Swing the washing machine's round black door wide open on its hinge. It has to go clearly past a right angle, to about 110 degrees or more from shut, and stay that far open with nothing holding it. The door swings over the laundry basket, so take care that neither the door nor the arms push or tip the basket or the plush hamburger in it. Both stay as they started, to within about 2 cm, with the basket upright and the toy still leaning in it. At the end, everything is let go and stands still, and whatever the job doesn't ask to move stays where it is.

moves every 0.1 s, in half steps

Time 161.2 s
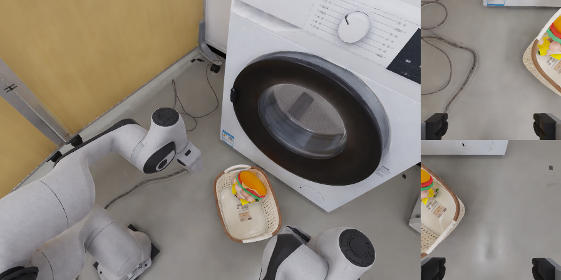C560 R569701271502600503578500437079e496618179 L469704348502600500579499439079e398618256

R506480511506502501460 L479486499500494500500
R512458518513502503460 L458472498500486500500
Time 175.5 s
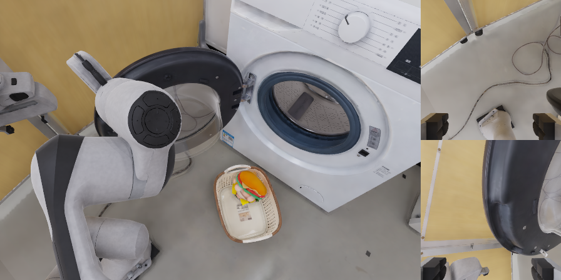C560 R442605344447558561550580468077e499613204 L375640346500600501593499537078e407625238

hold
hold
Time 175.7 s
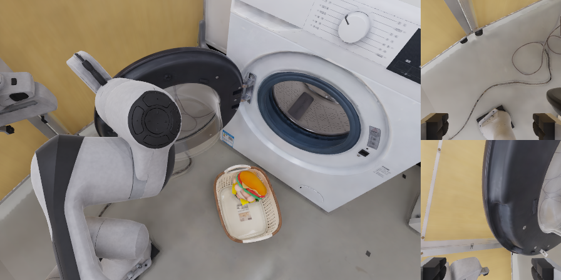C560 R442605344447558561550580468077e499613204 L375640346500600501593499537078e407625238

hold
hold
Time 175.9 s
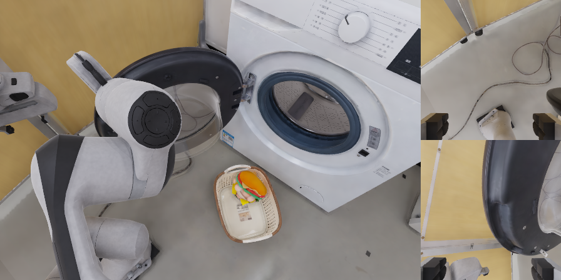C560 R442605344447558561550580468077e499613204 L375640346500600501593499537078e407625238

hold
hold
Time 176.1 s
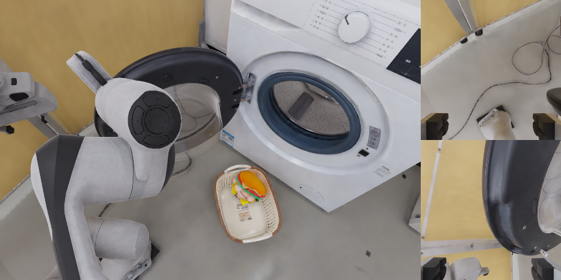C560 R442605344447558561550580468077e499613204 L375640346500600501593499537078e407625238

done
